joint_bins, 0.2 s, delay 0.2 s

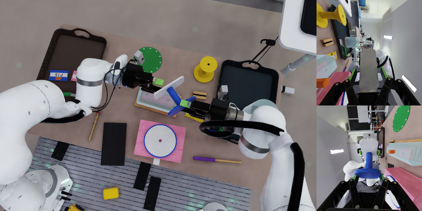R joints 13 -13 -5 -147 94 104 -41, 429 -119 237, 8 99 -10, -5 -10 -99, 71. L joints -27 16 7 -123 -106 94 49, 488 -34 225, -9 -99 10, 6 10 99, 82. Camera 232 -73 1048, 21 5 -98, 22 -98 0

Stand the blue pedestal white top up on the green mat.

128 128 128 128 128 128 128 91 127 128 127 129 127 129 128 237
